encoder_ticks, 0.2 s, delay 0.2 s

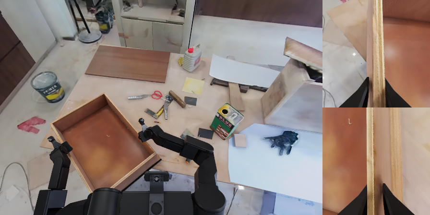R joints -55 9 70 -92 -71 -36 63, 441 113 169, 18 54 -82, 59 -73 -35, 20. L joints -8 -56 14 99 64 40 -56, 369 582 166, 55 26 -79, 62 -76 19, 20. Camera -88 -12 1278, 57 -1 -82, 0 -100 1
1428,2148,2842,997,1246,1640,2762,20,1958,1406,2208,3174,2776,2499,1407,20

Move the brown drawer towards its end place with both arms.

1412,2080,2828,988,1275,1550,2733,0,2113,1350,2148,3025,2804,2344,1430,0
